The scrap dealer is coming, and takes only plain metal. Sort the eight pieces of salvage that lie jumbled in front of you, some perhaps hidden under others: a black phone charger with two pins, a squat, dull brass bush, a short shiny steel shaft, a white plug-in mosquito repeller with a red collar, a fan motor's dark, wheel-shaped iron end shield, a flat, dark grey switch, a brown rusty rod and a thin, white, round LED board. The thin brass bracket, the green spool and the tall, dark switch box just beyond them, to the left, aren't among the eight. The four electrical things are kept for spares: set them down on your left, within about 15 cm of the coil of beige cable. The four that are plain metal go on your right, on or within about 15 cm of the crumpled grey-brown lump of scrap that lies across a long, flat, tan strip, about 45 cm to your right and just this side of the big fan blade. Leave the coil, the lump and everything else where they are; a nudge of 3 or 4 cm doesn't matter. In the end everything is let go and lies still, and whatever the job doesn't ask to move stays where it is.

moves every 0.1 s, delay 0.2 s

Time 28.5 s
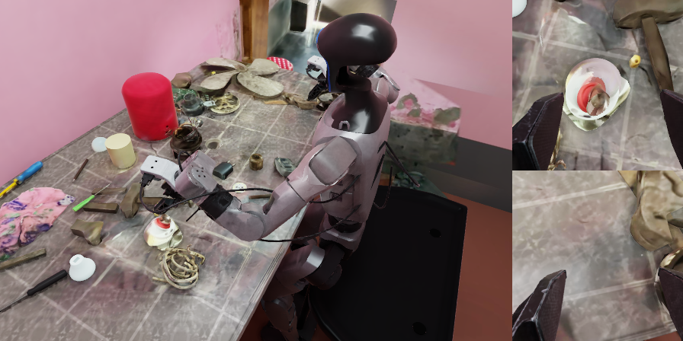C544 R544668512456586527553500585063e591637473 L441661388439578517525498597063e494644359

R446521452494473500500e473513506
R445518447495471499500e470511506
R447514442497469499500e468510506
R451511438498467499500e467508505
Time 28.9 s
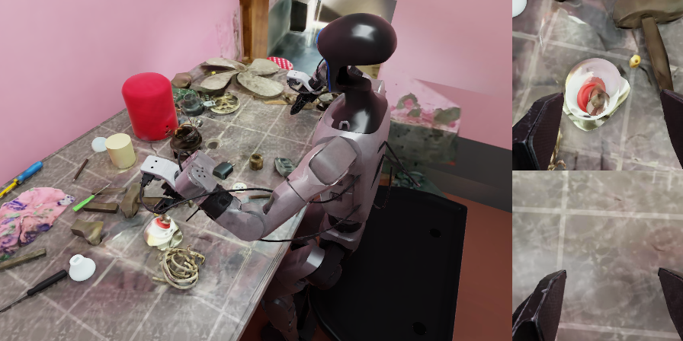C544 R527673499450586510529506595063e583641475 L441661388439578517525498597063e494644359

R457509436500467499500e467506503
R463506437501467499500e467503503
R470504439502468499500e468501501
R477502443504470500500e470500501
